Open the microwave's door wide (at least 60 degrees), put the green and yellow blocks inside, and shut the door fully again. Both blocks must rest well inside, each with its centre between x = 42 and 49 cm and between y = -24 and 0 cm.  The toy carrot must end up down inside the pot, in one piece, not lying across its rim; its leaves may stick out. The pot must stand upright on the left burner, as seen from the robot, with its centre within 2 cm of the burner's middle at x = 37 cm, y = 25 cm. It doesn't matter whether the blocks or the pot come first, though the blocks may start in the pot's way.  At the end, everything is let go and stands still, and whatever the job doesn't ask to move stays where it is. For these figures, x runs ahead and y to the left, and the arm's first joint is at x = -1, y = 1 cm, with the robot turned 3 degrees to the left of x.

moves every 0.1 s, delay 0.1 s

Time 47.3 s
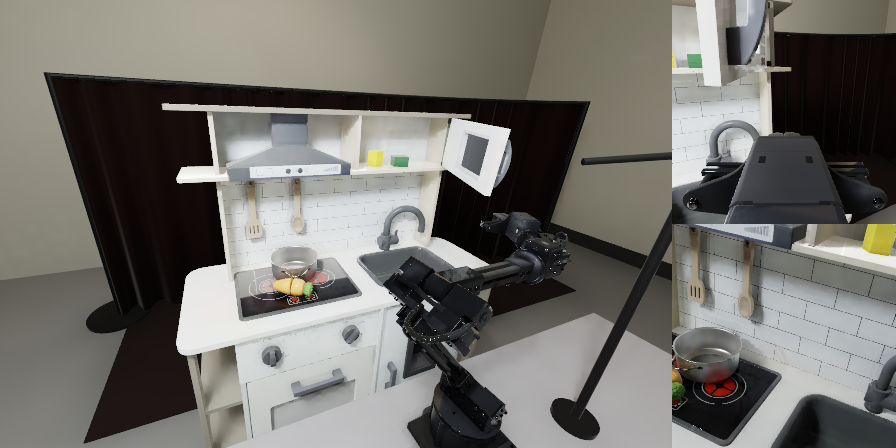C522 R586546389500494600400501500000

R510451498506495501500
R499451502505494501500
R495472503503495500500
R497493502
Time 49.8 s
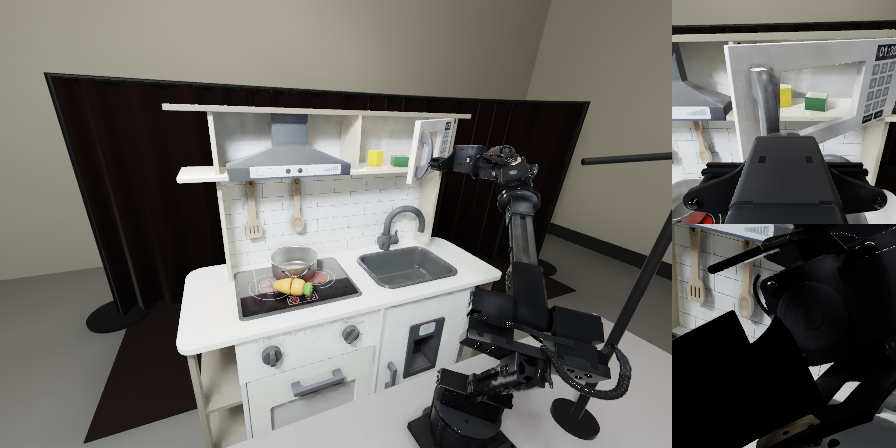C522 R548524397459511591409498459000

R473497514496497497500
R472497516496496497500
R473496520495500497500
R471497521496499497500
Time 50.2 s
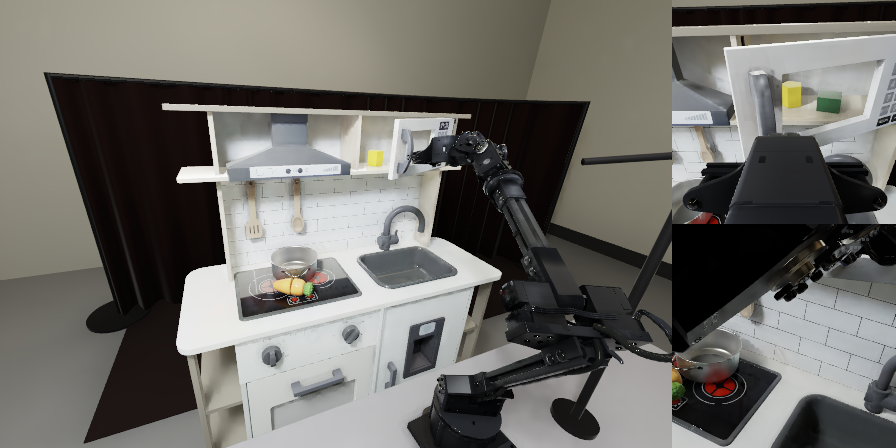C522 R540523403460519590409498459000

R470498522496498497500
R474498523496500497500
R477500521496500497500
R480502516497499498500
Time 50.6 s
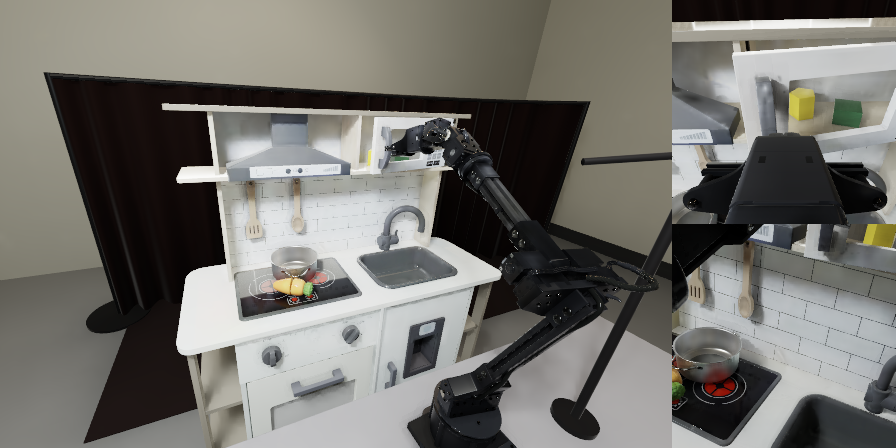C522 R531521412462525589408499461000

R485501513498499498500
R488501511498499498500
R491501510
R493501508499500499500
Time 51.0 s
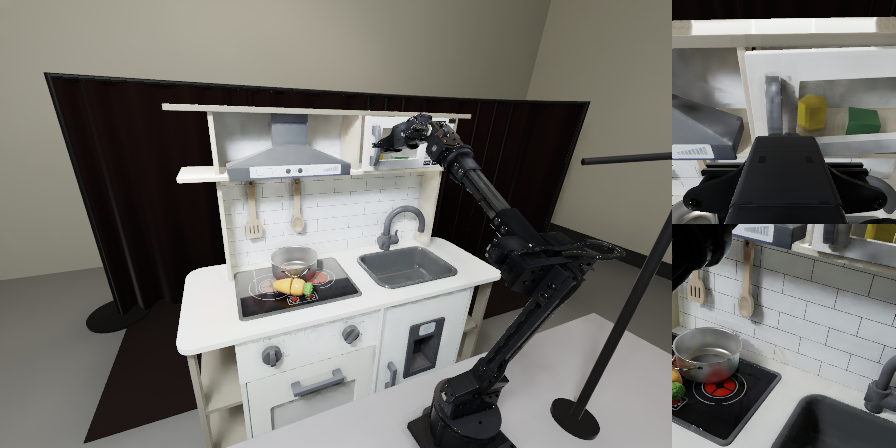C522 R525521418462528588408499461000

R494501507
R494501507498500499500
R495501506
R494501507
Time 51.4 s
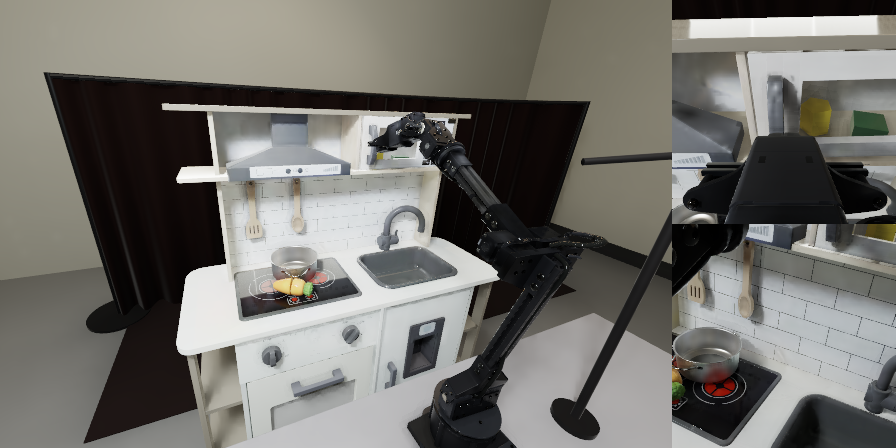C522 R524521420463530588408498461000

R496500504
R498501503
R497503502
R498502502
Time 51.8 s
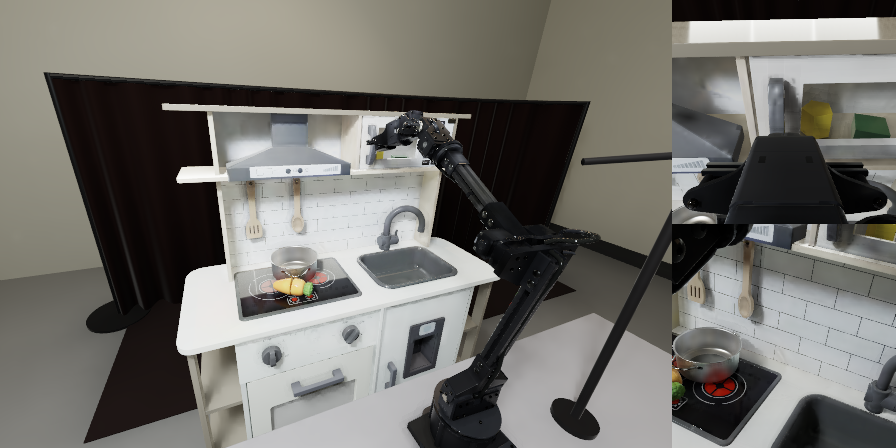C522 R523520421463530588408499461000

R497502502
R497503502
R498503502
R498503502
hold
R498501501
R499502501
hold
R502508487493499497534
R506514474487498494534
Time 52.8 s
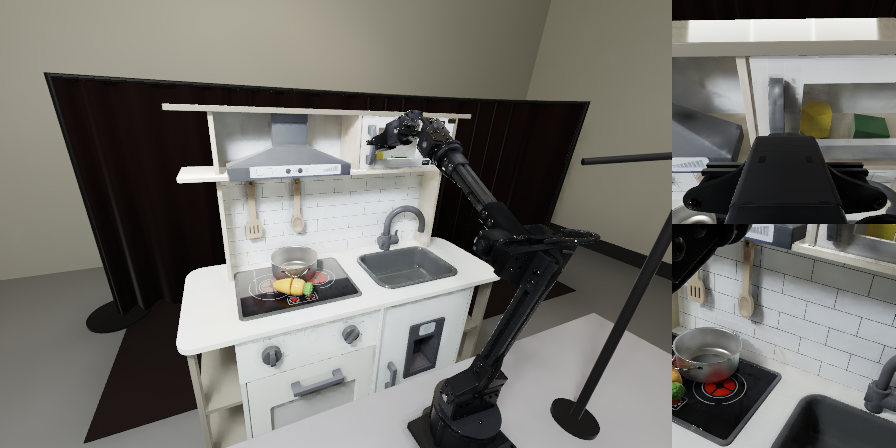C522 R523522420463533587408499461009

R500520474487498494523
R496522479489499494505
R493519484491498495500
R489520491492498496500
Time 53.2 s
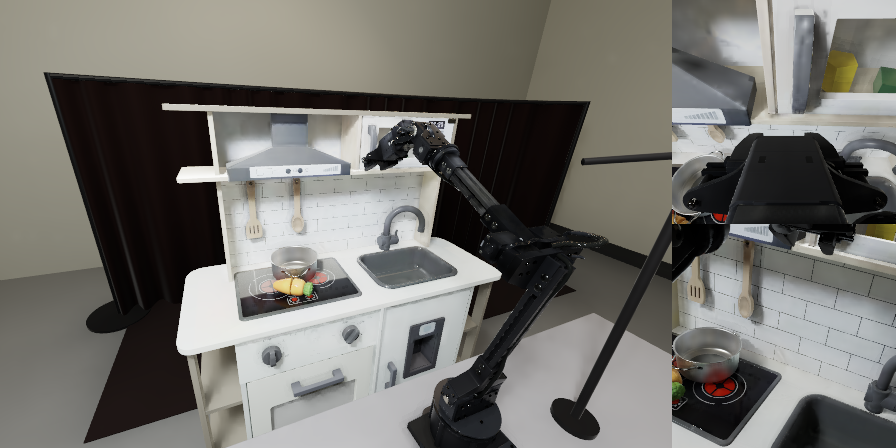C522 R520533413463553576410499457033

R487523496493499496500
R484526497492499496500
R490518498494499497500
R491517499495499497500
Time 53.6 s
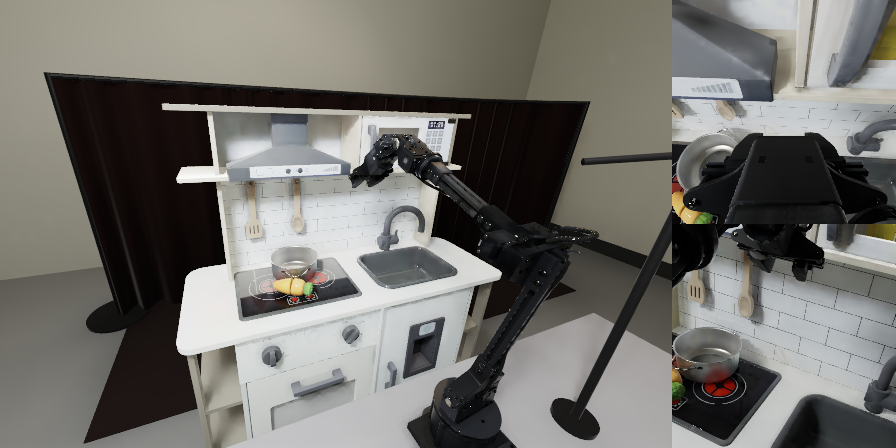C522 R514542413464561570410499456033

R488523499493499496500
R484528499491499495500
R491518499494500497500
R490518500495499497500
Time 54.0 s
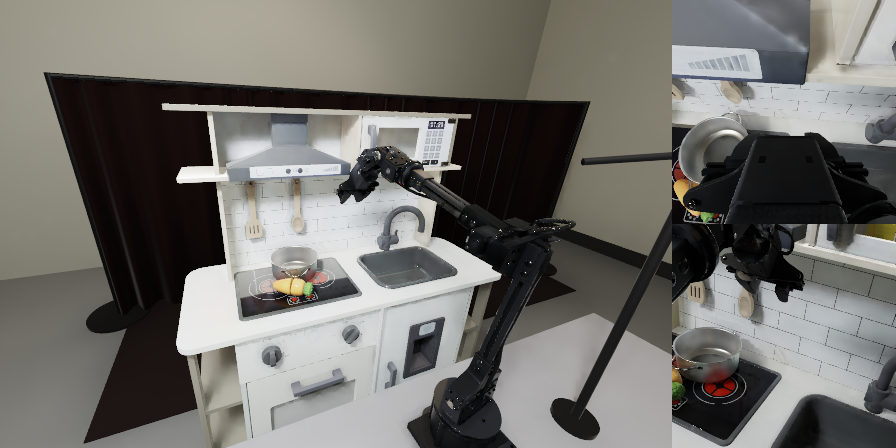C522 R507553413466571562411499453033

R487523500493499496500
R484529501491499495500
R490519500494499496500
R491517501495500496500
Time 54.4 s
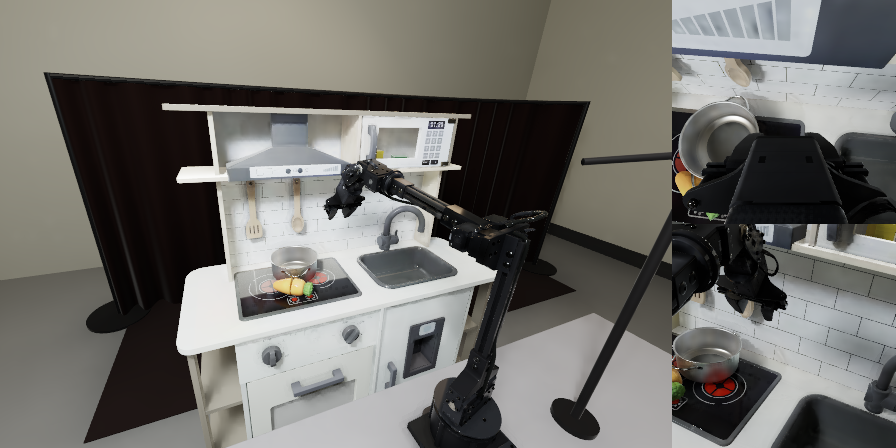C522 R501562413469578554412498452033

R488521501494500496500
R485524501493499496500
R489516501495499497500
R493510502496500498500
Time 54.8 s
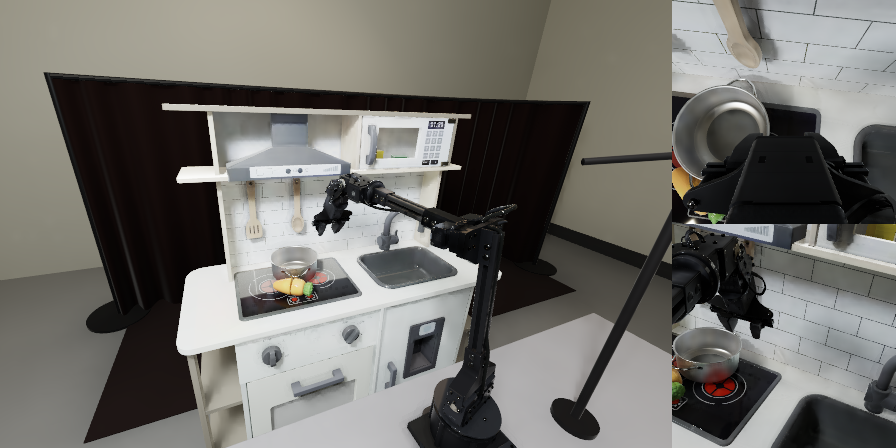C522 R495573413473585545413499450033

R494509502496500498500
R494509501497500498500
R496507501498501499500
R497504501498500499500
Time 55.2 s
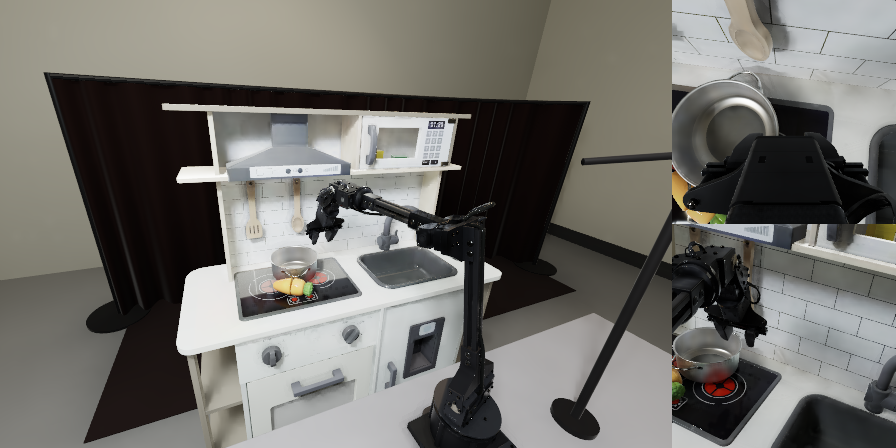C522 R491579413476589540414499449033

R498500501
R499500501499501500500
R499500501499501500500
R500499502499501500500
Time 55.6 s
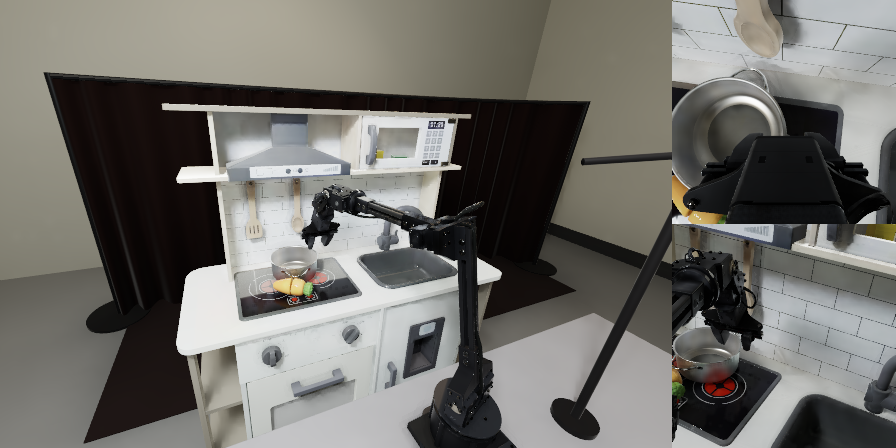C522 R489583414478590537414500449033

R500499501499500500500
R501497501
R502495501
R503493500
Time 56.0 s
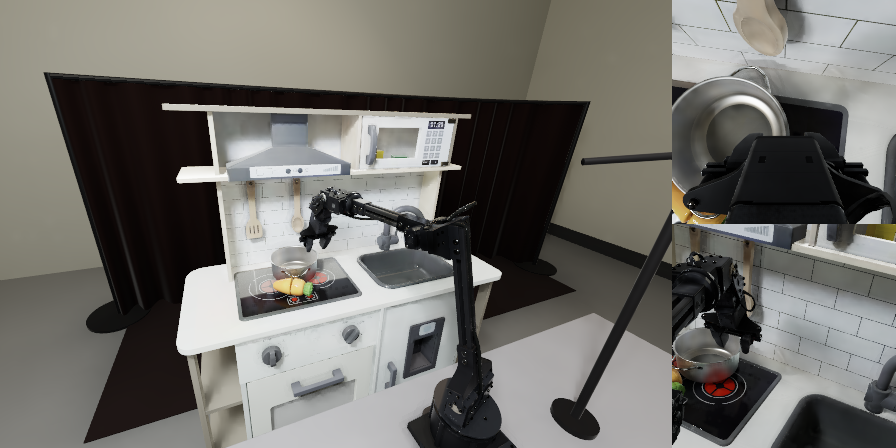C522 R488584414479591536414500449033

R504493501
R503493501
R503493500
R503494501
R503496501
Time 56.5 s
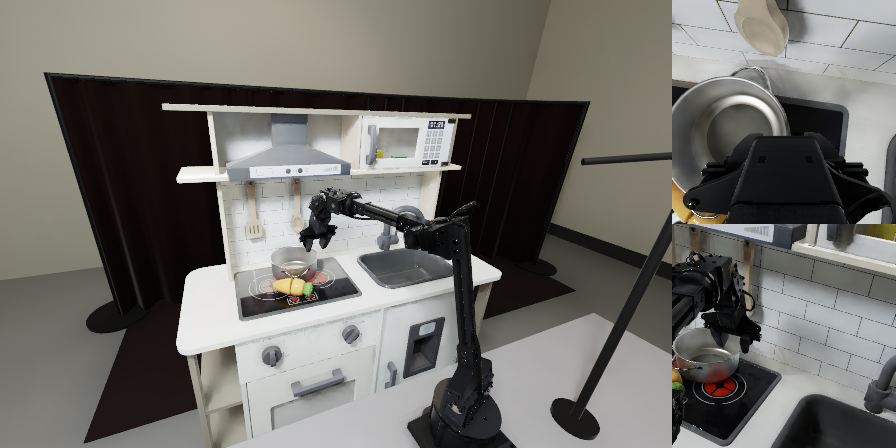C522 R488584414479591535414500449033

R502496500
R501497501
hold
hold
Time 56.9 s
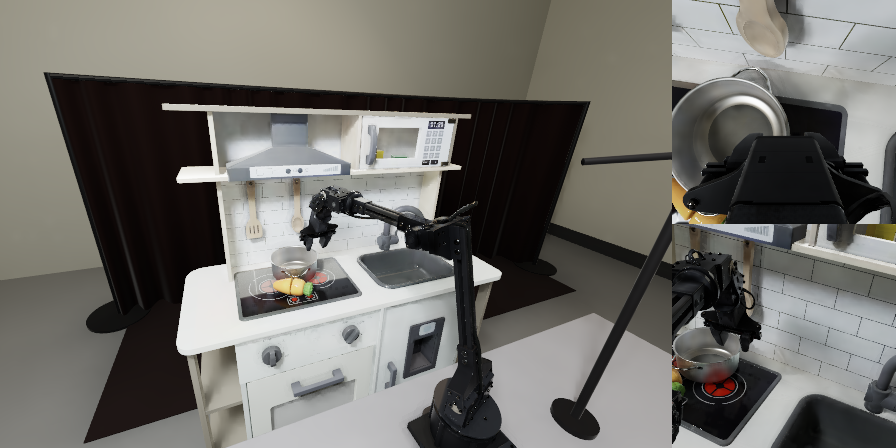C522 R488583414478591536414500449033

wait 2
R498514502
R495526503
R496531504
R499533502
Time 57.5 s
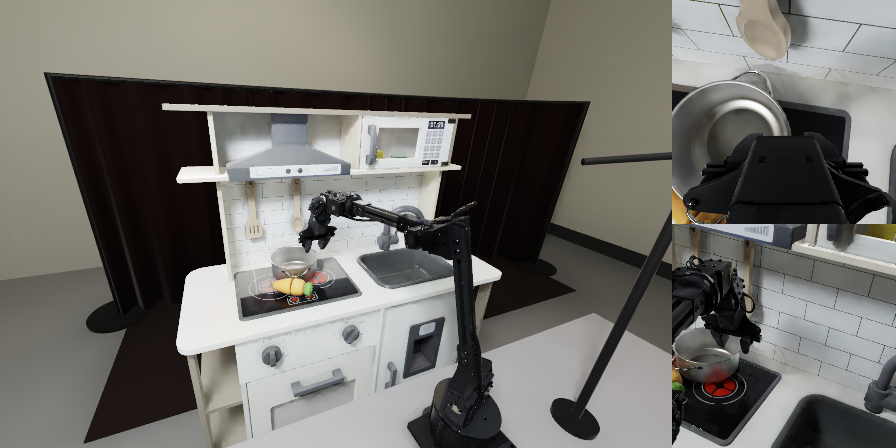C522 R487588415477590537415499448033

R499522501
R499509500499501499467
R500505500499501500467
R501503501500501500481
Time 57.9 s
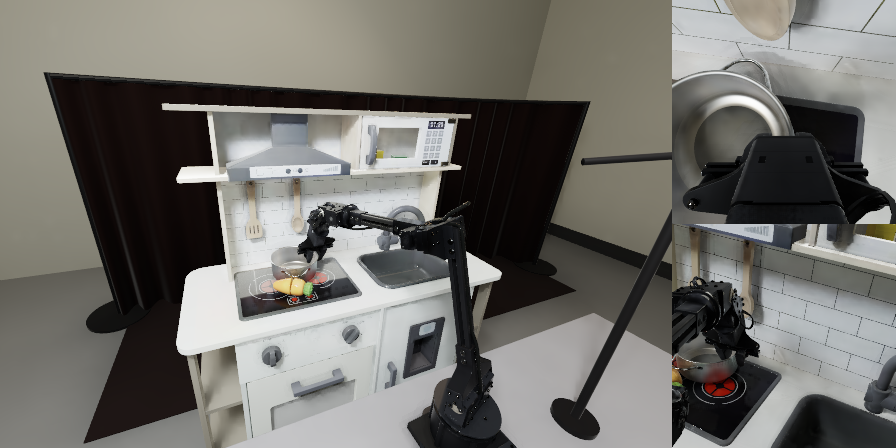C522 R487593415477590536414499449013

R500504500499500499492
R500504500499500499492
R500503500500500500492
R501495500
R501486498
R501476498
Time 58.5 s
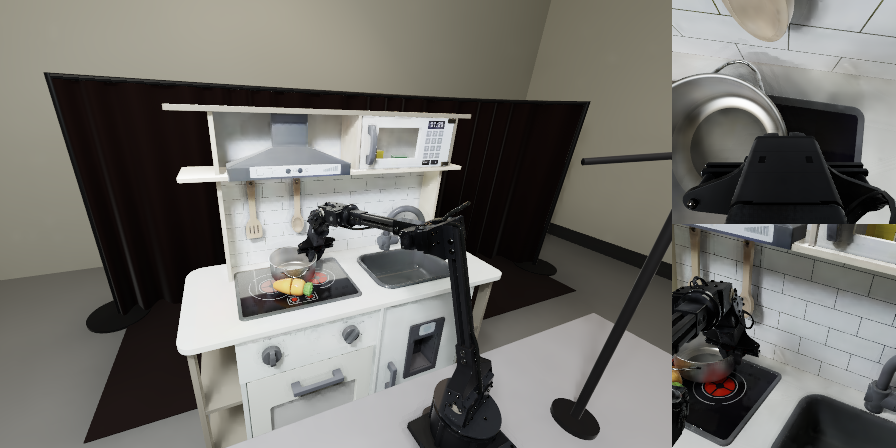C522 R487593415478591536414499449008

R501468497
R500476500
R499486500
R500493500
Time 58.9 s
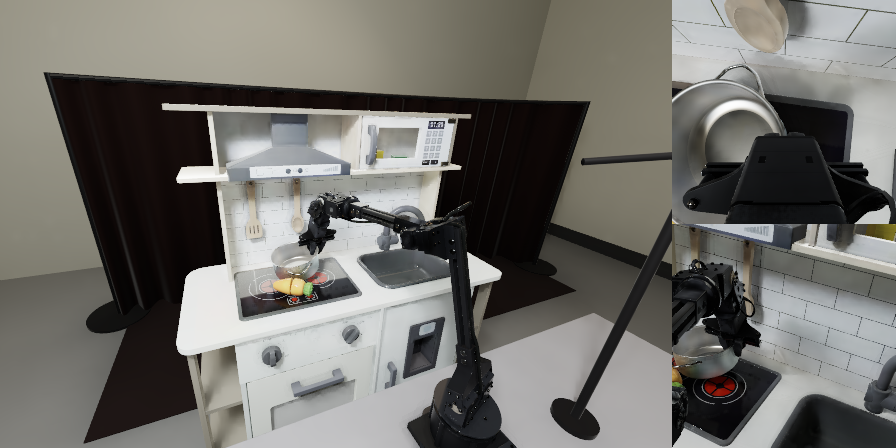C522 R488587414480592535413499450007

R500493500
R500493500
R500493500
R500495500
R500498500
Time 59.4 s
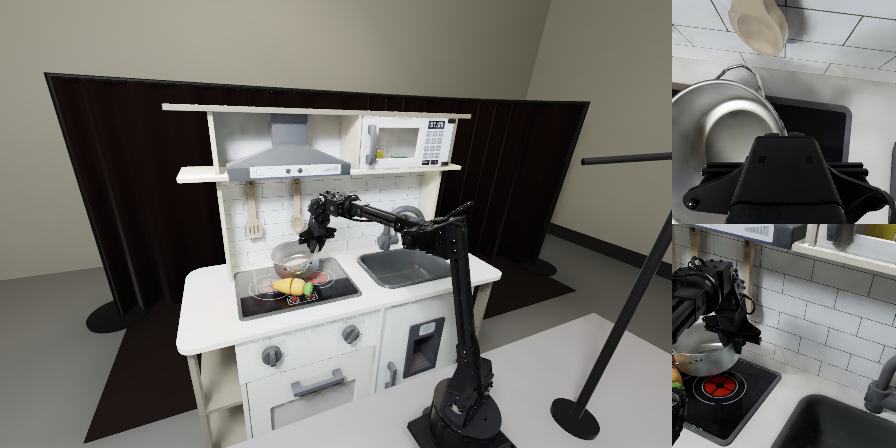C522 R488586414479591535413499450007

hold
hold
R487500500500505500494
R473500500500510500494
R464505494499513499494
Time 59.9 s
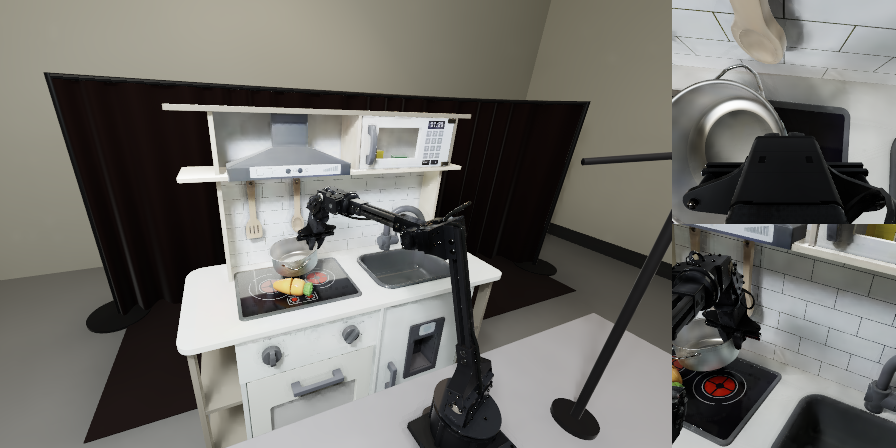C522 R484582415480590539410498457006

R464509487499512498494
R475508490500506499494
R485512489499505500494
R491515489499507499494
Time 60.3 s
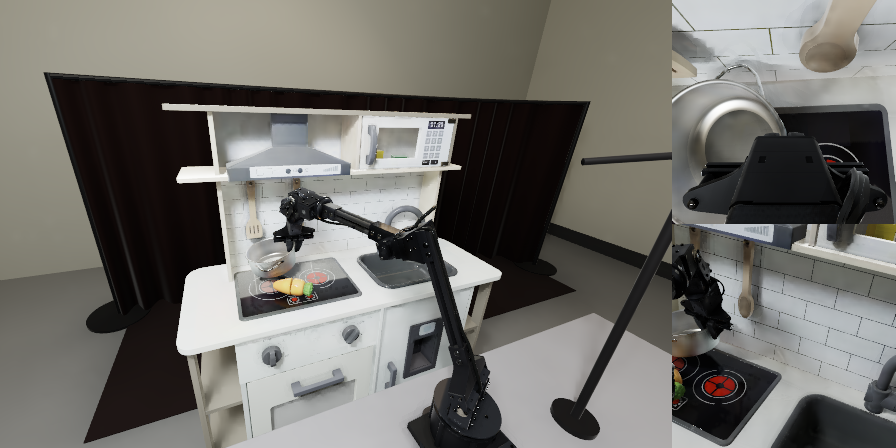C522 R474585412485591539406499467006

R492517490500506498494
R492516489500504499494
R494511492
R498511497
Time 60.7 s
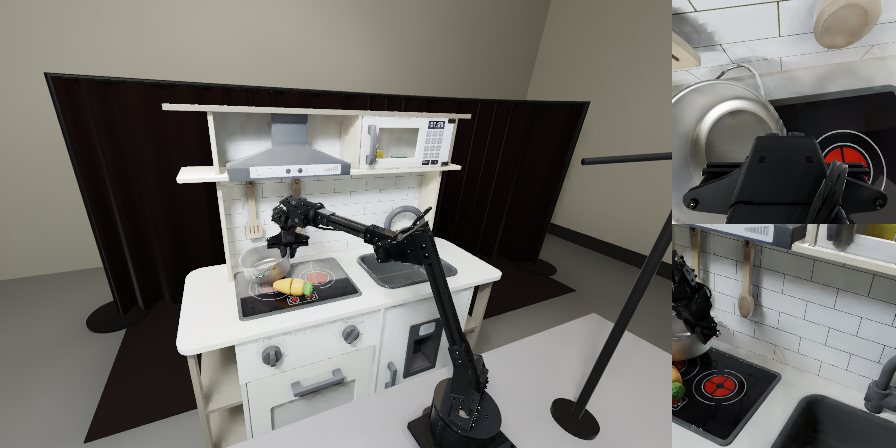C522 R472589408489591540403499474006

R498511499
R500512500
R500513499
R501514500
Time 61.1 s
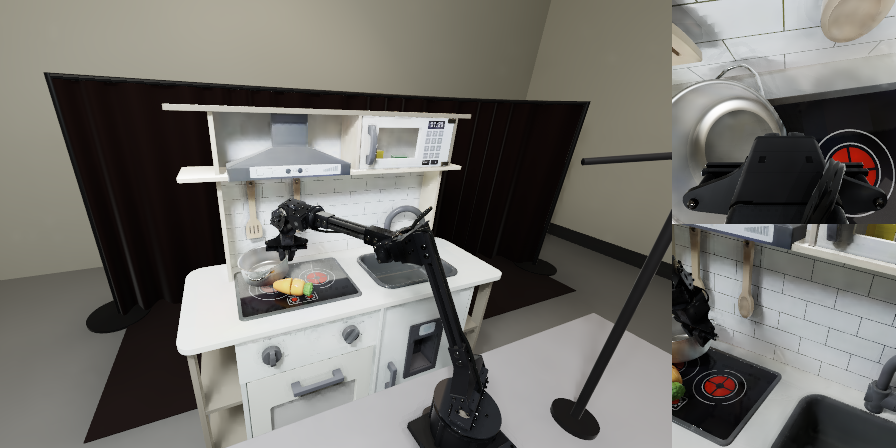C522 R471589408487590542403497475006

R500515499
R501515498498500497494
R502513499498500497522
R502513499499500497522
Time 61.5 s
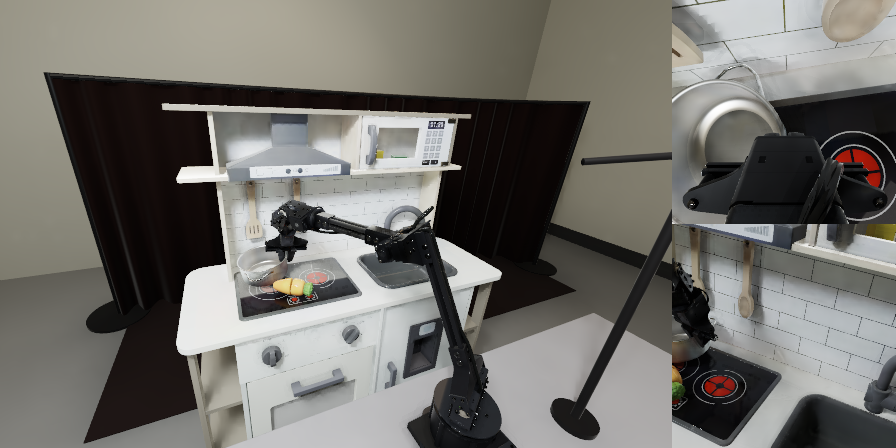C522 R471590408486590542403497475012

R501512499499501497516
R500508499
R501507500
R499505499
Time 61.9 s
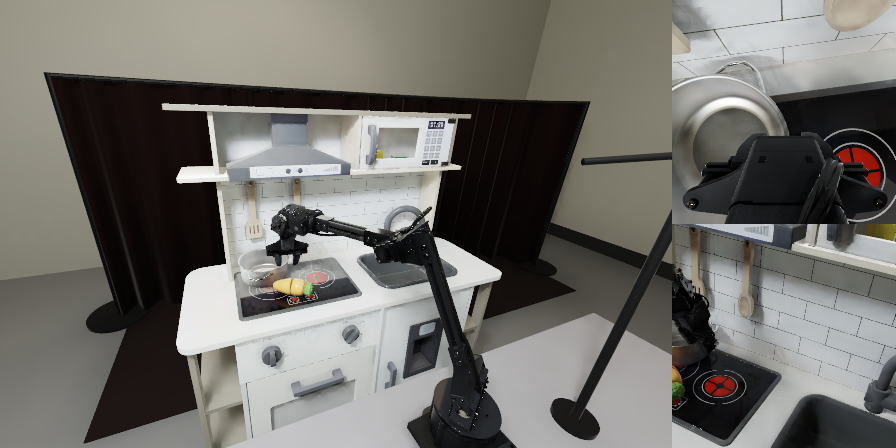C522 R471593408488590541403499475027

R500503500
R500503499
hold
hold
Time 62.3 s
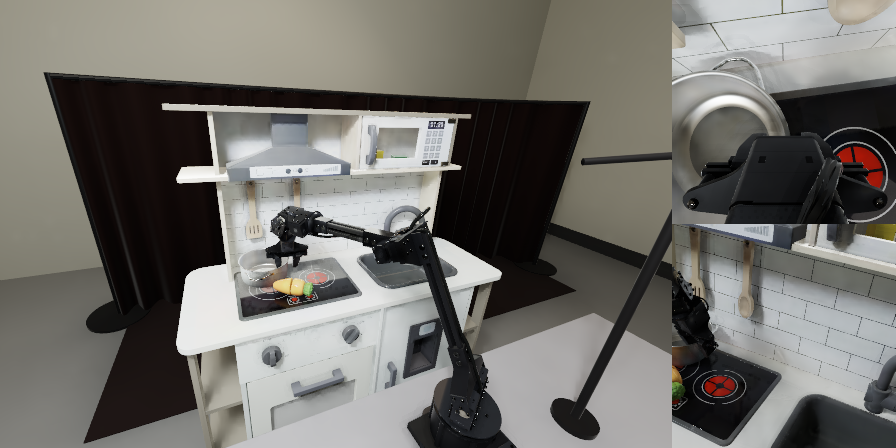C522 R472594408489591541403500475027

hold
hold
R501481496
R502463492
R503453487501495501500
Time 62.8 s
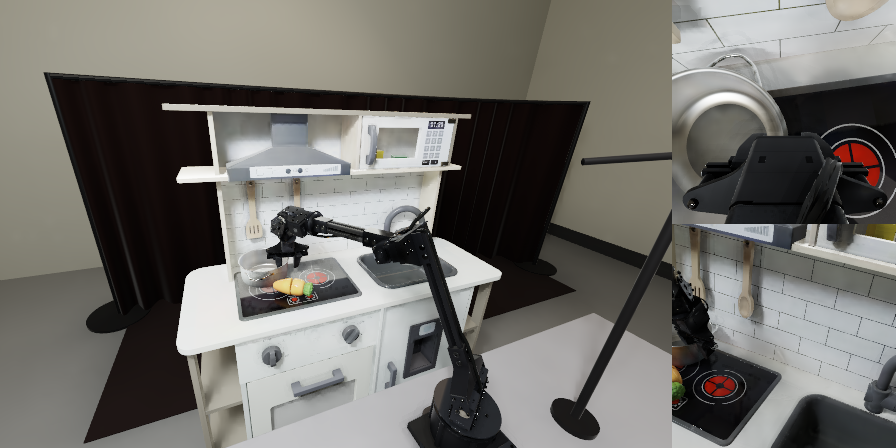C522 R472592407491591540403501477027

R503448484501490503500
R505468486501485502505
R504486487502481503505
R506496488502480502522
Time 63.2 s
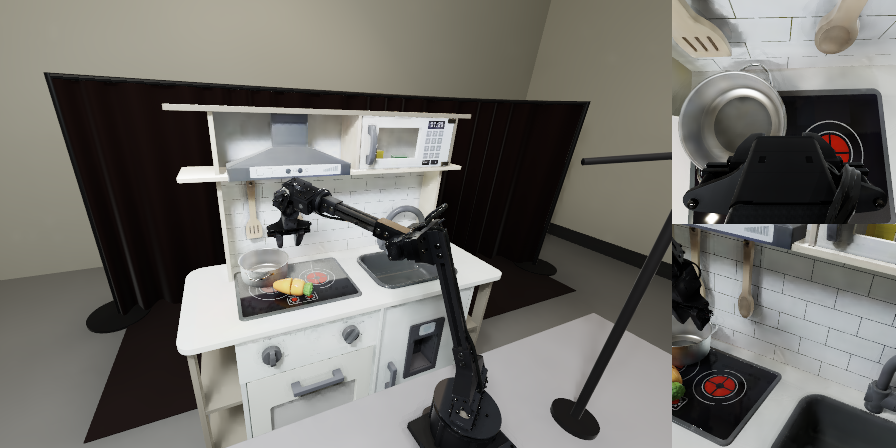C522 R474577402482590541409501458031

R507497489501480502520
R507496489501481502510
R507495489501481503500
R508496490501481503500
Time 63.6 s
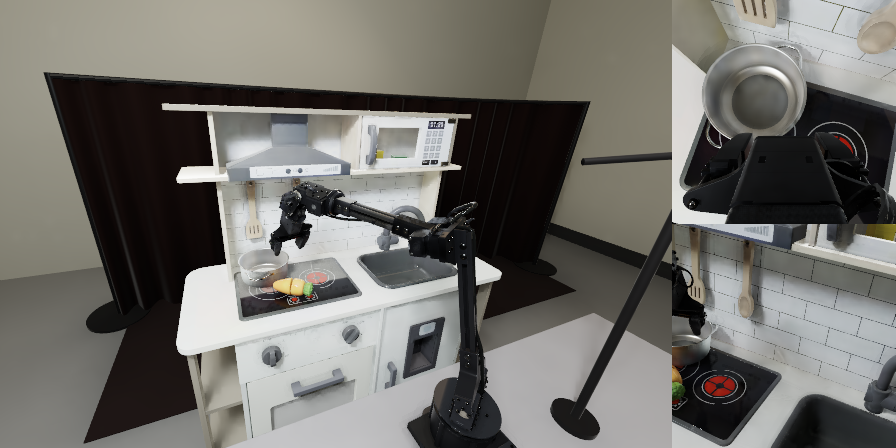C522 R474577396471589536424501435050

R510496492501481503500
R509496491501481503500
R509497491501482503500
R509497491501482503500
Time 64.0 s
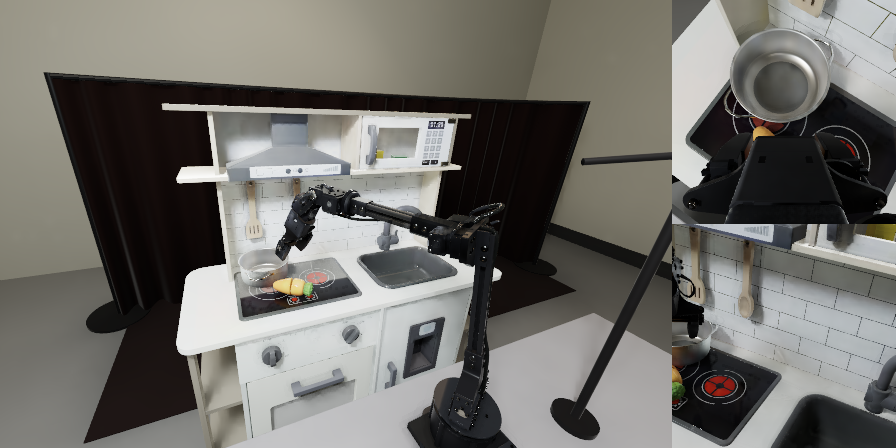C522 R476577391460588526446501416050

R508496492500482503500
R508496492500481503500
R509497491500481503500
R507505494500488502500
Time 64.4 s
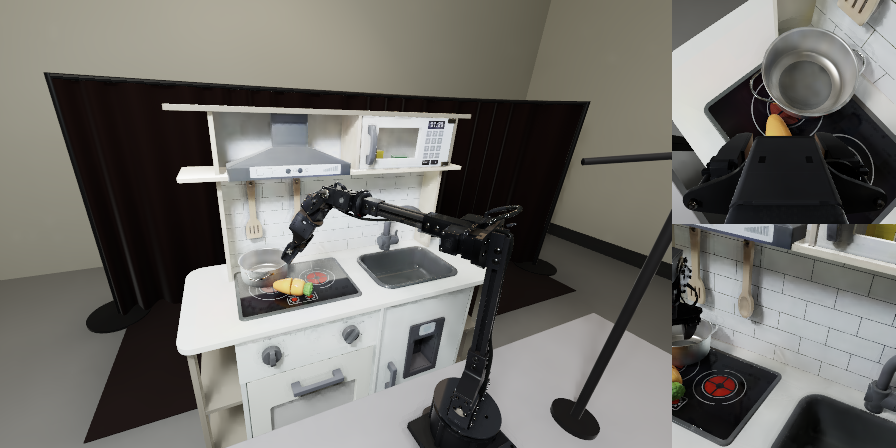C522 R478576387450586514473500404050

R505511497500495501500
R503512498499496501500
R502508499500497501500
R502505500500498502500
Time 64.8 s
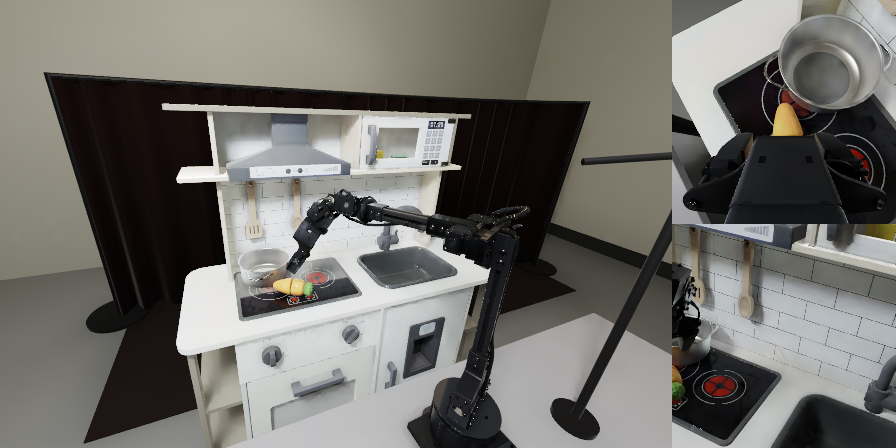C522 R480581385449586509482500402050

R502506500
R503505500500498501500
R502504500
R502504500500498501500
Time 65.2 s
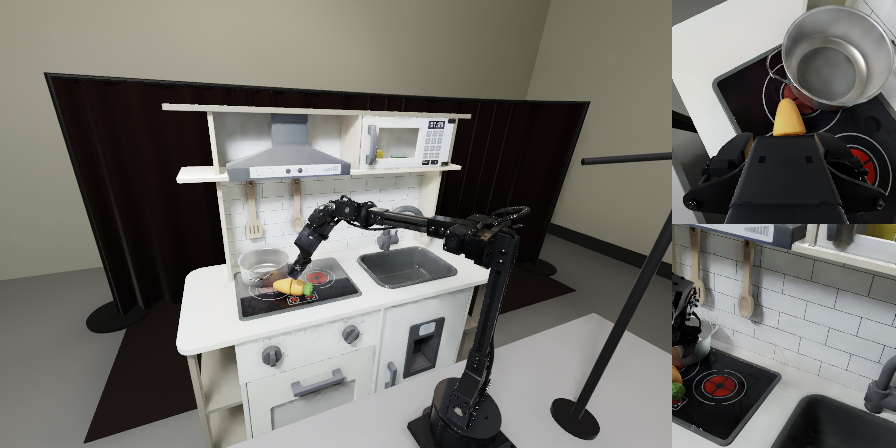C522 R480584385449586507485500401050

R501502500
hold
hold
hold
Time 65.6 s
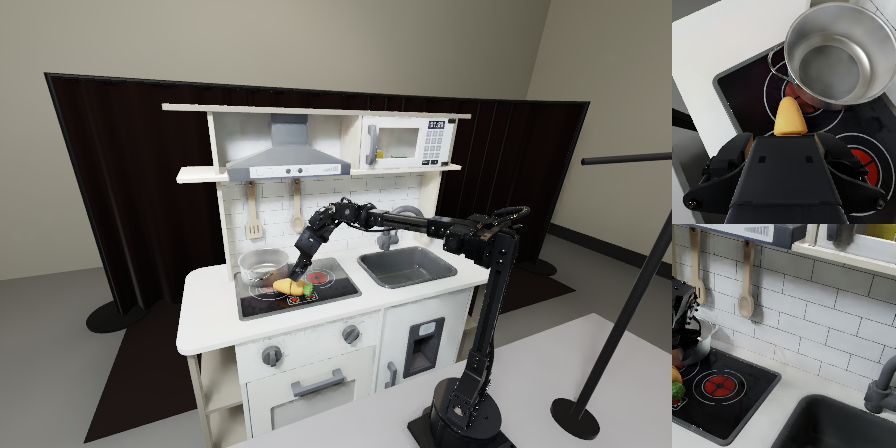C522 R480585385449586507487500401050

hold
R501499501
hold
hold
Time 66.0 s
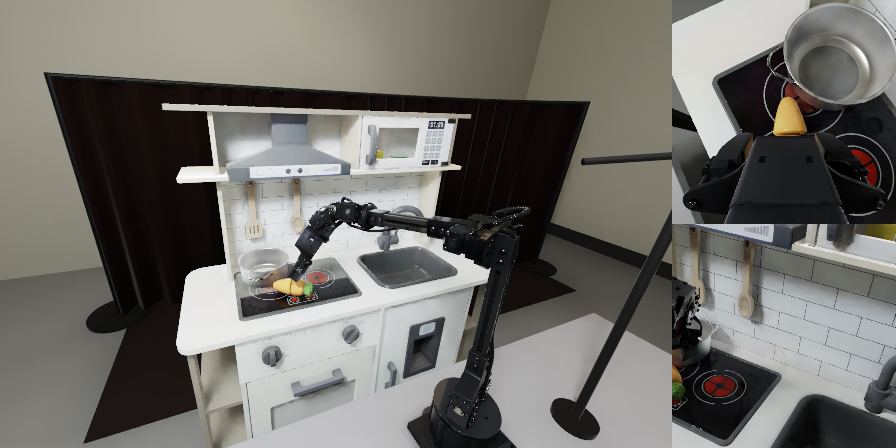C522 R480585385448585506487499401050

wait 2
R494513499
R488526500
R490521498
R494524498
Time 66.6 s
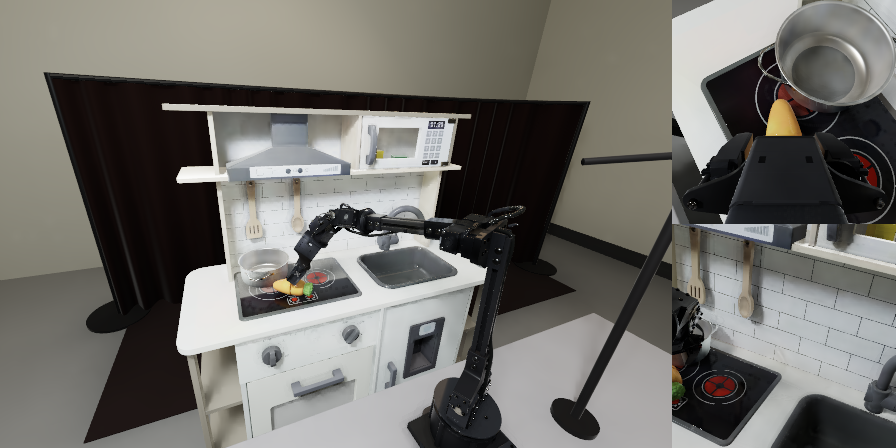C522 R479589387447584509484501401050

R494528498
R495522497499499499493
R497510496498499499493
R497501497499499500486
